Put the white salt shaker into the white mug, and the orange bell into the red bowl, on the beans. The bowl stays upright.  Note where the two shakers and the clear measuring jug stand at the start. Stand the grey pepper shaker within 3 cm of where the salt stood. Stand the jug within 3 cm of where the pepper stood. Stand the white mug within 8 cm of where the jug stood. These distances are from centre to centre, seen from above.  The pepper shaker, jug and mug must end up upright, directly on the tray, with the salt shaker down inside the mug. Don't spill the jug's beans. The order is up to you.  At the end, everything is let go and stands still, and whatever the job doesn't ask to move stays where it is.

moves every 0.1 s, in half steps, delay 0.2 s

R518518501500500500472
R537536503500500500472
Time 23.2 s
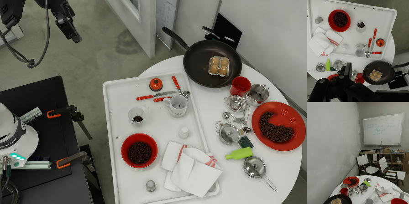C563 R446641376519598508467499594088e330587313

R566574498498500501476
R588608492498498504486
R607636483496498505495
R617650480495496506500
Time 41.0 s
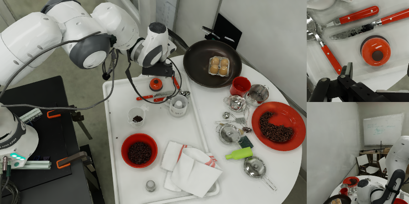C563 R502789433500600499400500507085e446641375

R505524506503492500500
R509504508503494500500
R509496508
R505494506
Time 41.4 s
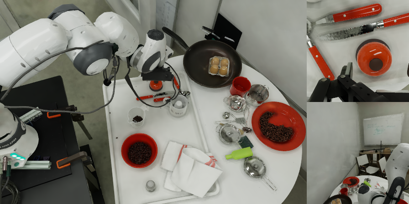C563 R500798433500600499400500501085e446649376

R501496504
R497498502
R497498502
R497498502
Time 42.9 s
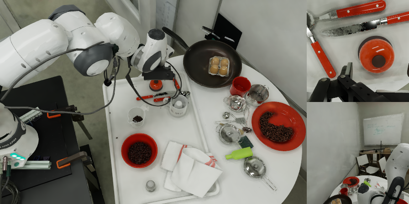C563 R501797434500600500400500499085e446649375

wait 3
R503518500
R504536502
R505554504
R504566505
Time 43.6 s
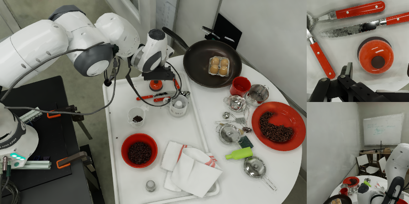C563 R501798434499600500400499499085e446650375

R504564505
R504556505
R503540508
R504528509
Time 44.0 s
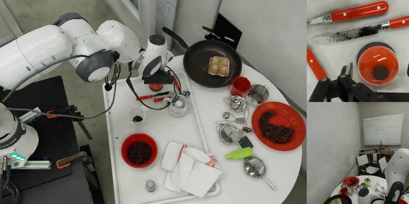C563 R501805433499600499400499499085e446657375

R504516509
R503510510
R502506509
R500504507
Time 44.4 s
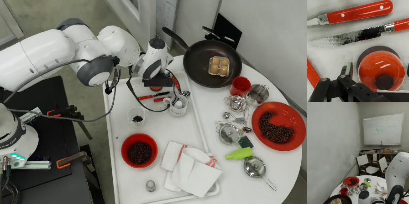C563 R501810433499600500400499500085e445662375

R500502507499500498460
R499502506499500498460
R499502506499500498460
R499502506499500498460
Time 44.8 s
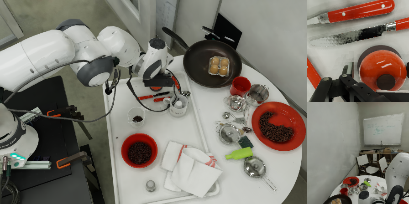C563 R501810433499600500400499500077e445662375

R498504504499500498460
R495504504499500498460
R495504504499500498460
R495504504
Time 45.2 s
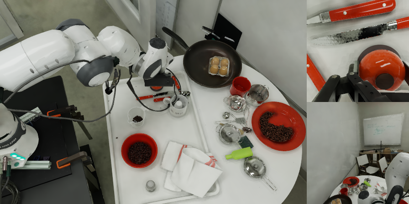C563 R502809434499600500400499500067e445662375

R495504504
R495504504
R497504502
R496506501
R497506500
R497506500
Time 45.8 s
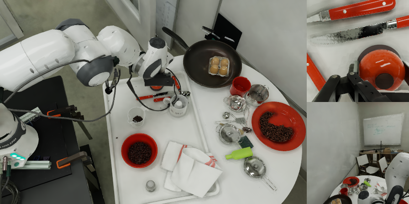C563 R502809434499600500400499499067e445662375

R497506500
R497506500
R497506500
R497506500
R497506500
R497506500
R496506498
R496506498
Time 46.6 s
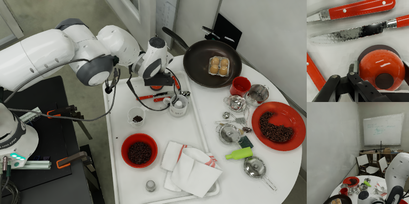C563 R502809434500600500400500499067e445662375

R496506498
R496506498
R494478495
R488450491
R489404488
R489362486500504500490
R487332460500508500490
R480320433498514501490
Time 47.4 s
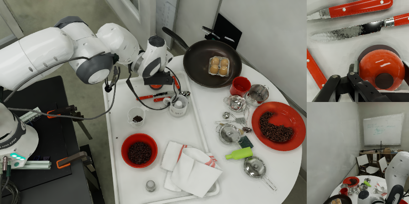C563 R501806435500600500400500499066e445658376

R467338385498520501490
R454358347498524501490
R445390319498528501490
R436414306500530503490
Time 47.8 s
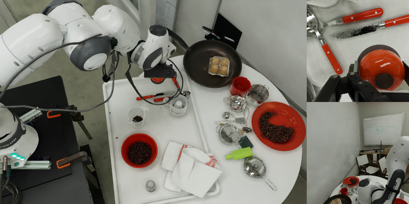C563 R503786430501600500400501504066e446638373

R432434304501532502490
R432446309503534500490
R434456315503534500490
R435462319503534500490
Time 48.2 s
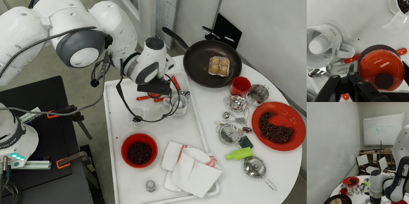C563 R498778403500600498402500517066e447622363

R440472325504532499490
R442478329503532498490
R446498333503530498490
R449514338503528498490
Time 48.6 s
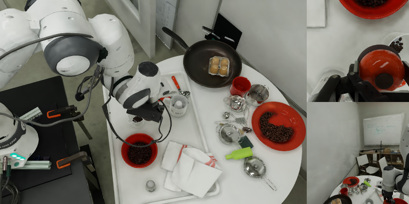C563 R492778375499600498405500533066e448615353

R456538363504522499490
R464560387506516498490
R471564431506510498490
R478562467506504498490
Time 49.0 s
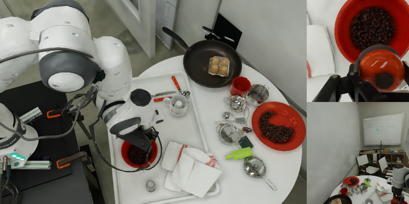C563 R486783349499600497412500547066e451616343

R489540496505500496490
R502518509505498496490
R507502512504498495490
R508494511504498495490
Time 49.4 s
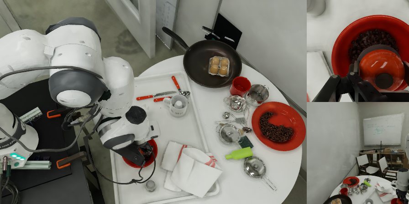C563 R481792341498600498414499551066e455624339

R507490510504498495490
R504492509
R504492509
R502492509
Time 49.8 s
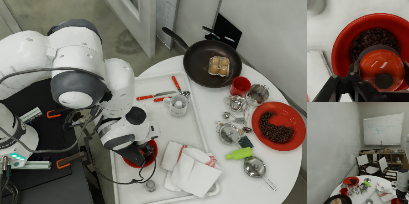C563 R482792341498600499414499551066e455625339

R502492509
R502492509
R502492509
R502492509
R500492507
R496494505
R495494504
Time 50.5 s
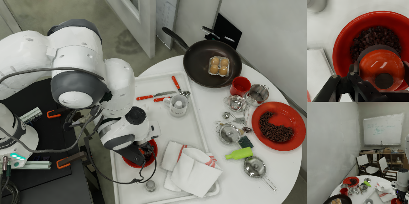C563 R483792342500600499414500550066e455625339

R494496502
R494496502
R494496502
R494496502
R494496502
R494496502
R496496501
R497496500
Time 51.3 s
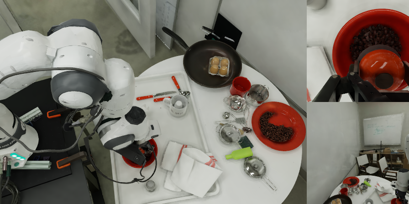C563 R483792343500600500413500549066e455625339

R499496498
R499496498
R500496497
R502496499
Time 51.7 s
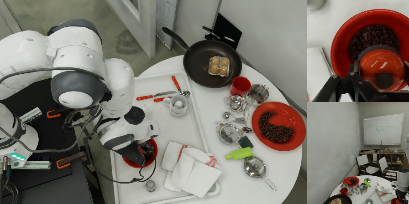C563 R482792343500600500413500550066e455625339

R502496499
R502496499
R502510496
R504524492
R504540492
R504556495
R506564498
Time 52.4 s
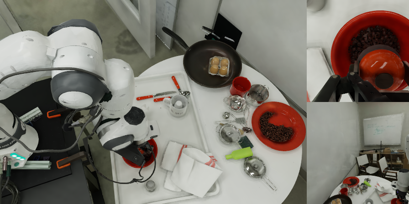C563 R482792342500600500413500550066e455626339

R508566501
R510558500
R513550500
R513540500
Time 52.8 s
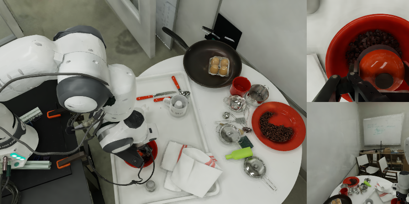C563 R481798342499600500413500550066e457631339

R513534500
R510526500
R510522500
R510520500
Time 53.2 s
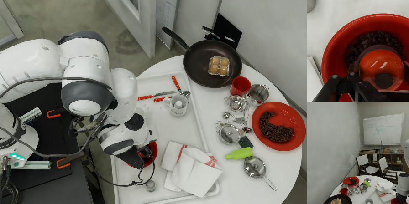C563 R481802342500600500413500550066e458635339

R510518500
R510516500500500500514
R508516501500500500512
R508516501500500500512
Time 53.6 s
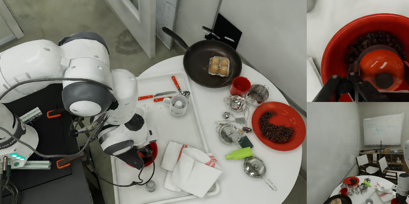C563 R481803342500600500413500550066e458636339

R507516500500500500506
R507516500
R506516501
R506516501
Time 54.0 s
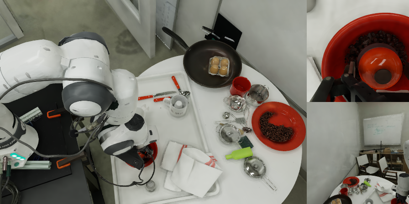C563 R481803342500600500413500550078e458636339

R506516501
R506516501
R506516501
R506514501
R506512501
R503508500
R503504500
hold
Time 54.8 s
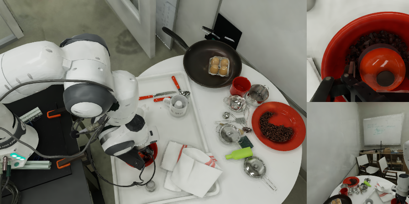C563 R482805342500600500413500549078e458637339

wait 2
R494468499
R490438500
R490402497500504500500
R490370493500506500500
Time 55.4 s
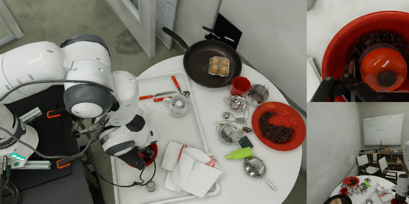C563 R482805342500600500413500549078e458637339

R501372462500520503500
R509386428500532503500
R525416379499554506488
R537440345502570506488
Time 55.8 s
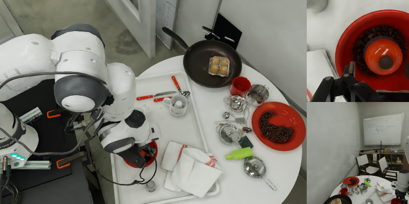C563 R485793340502600500416502553078e456627337

R543470336504574505491
R549490344504570502500
R538512390504552502500
R525528436504536502500
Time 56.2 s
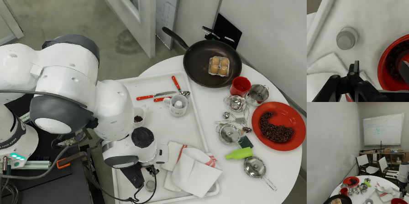C563 R491785316501600499436502577066e453620321

R512530483502520503500
R506526508502512503500
R505516516502506503500
R502506513
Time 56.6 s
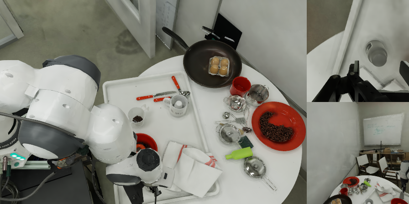C563 R495787303501600499451501587066e452622311

R502500509
R500498507
R499498506
R499498506
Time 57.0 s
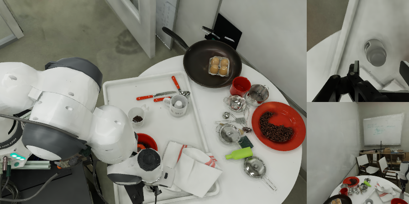C563 R495789304501600500452501588066e453624311

R499498506
R498498504
R498498504
R498498504
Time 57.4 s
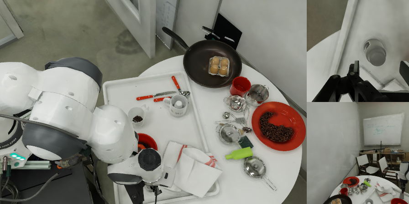C563 R495789304501600500453501588066e453624311

hold
hold
hold
hold
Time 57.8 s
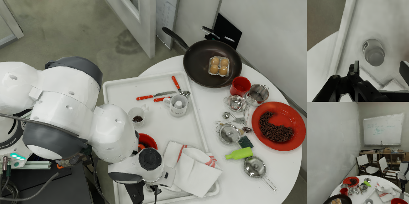C563 R495789305500600500453500588066e453624311

hold
R500498497
hold
hold
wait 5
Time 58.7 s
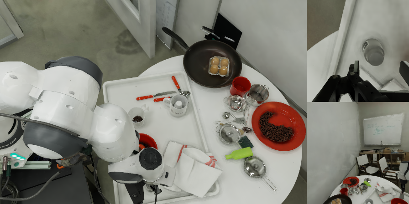C563 R495789305500600500453500588066e453624311

R501516494
R503536490
R503554490
R502570493
R499574496
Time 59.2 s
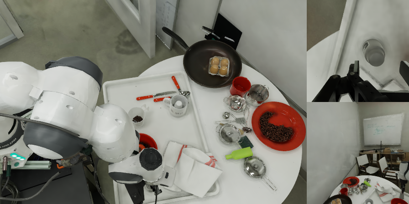C563 R495790305500600500453500588066e453625311

R500570497
R503556498
R506544498
R507532500
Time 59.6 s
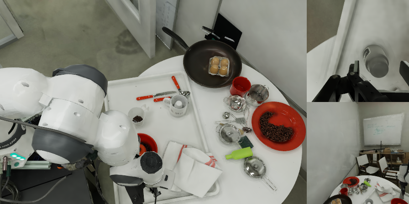C563 R494797304498600500453499588066e455631311

R507524500
R507520500
R506518501
R504516499501500494460
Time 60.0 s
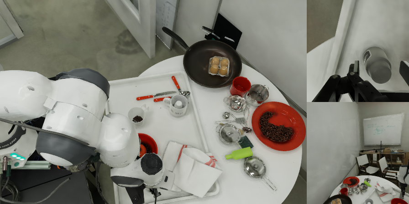C563 R494800304498600500453499588066e456634310

R504516499499500496460
R504516499499500496460
R504516499499500496460
R503516500499500496460
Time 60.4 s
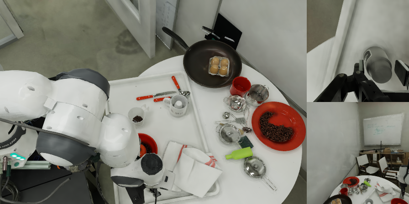C563 R494800304498600500453499588048e456634310

R503516500499500496462
R503516500499500496462
R503516500499500496462
R503516500
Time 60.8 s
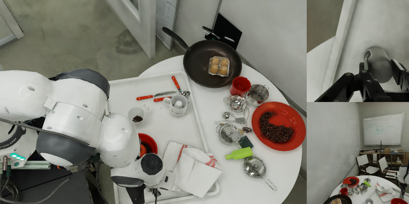C563 R495800304498600500453499588039e456634310

R501516502
R501516502
R500516500
R500516500
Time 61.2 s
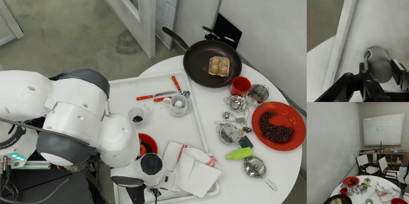C563 R495800304499600500453499588039e456634311

R500516500
R500516500
R500516500
R500516500
R500516500
R500516500
R500516500
R495492504
R491468504
R494430512500504497490
R496396518
R510380537500508500490
R521376559501508502490
R536402595501512504490
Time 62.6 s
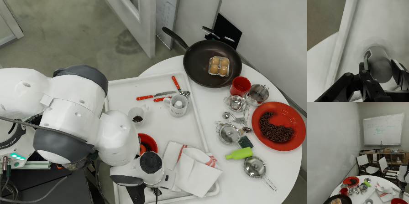C563 R497794304501600500453501588039e455630312

R550428620501512504490
R562456641501514504490
R573476652501516504490
R585488654501518504490
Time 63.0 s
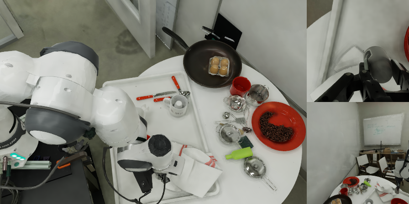C563 R505782317502600500456501590039e453620319

R592496651498518504490
R598504649500518503490
R603512645500518503490
R598530629498516501490
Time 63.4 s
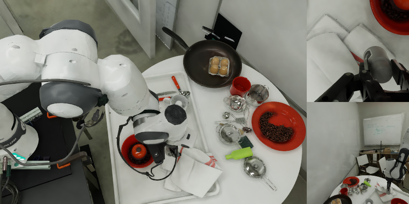C563 R517778341501600501461500592039e454620333

R592544614498514501490
R569574576497512502490
R551596545497510502490
R531604512497510502490
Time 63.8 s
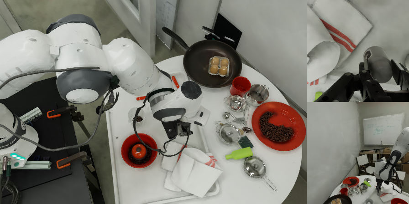C563 R530779363500600501465499594039e455629344

R519600496497508500490
R513578490497508500490
R511556492497506500490
R512538496499506498490
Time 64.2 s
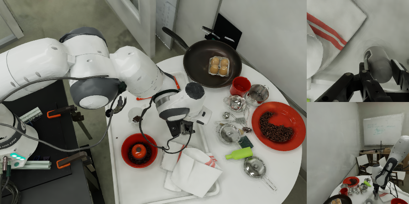C563 R533792367499600501467499594039e457642347

R510530497499506498490
R508520497499506498490
R506514495497506500490
R505508496
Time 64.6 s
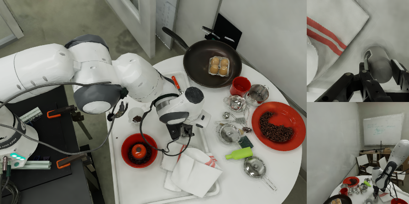C563 R533798366499600501467499594039e458648347

R505504496
R505504496
R502504496
R501504494497506500490
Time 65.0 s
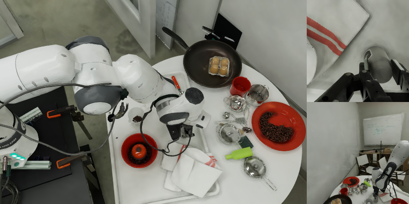C563 R534799366500600501467499594039e458650347

R501504494497506500490
R501504494497506500490
R501504494497506500490
R501504494497506500490
R501504494497506500490
R501504494
R502504496
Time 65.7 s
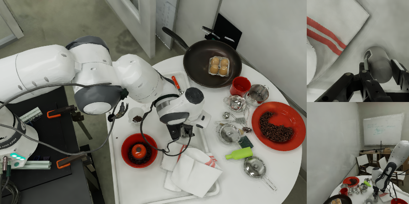C563 R534799366500600501468499595039e458650347

hold
hold
hold
hold
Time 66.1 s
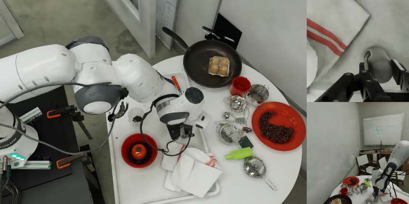C563 R534799366500600500470500595039e458650348

R499504498
R499506498
R499506498500498500522
R499506498500498500522
R499506498500498500522
R499504498500498500514
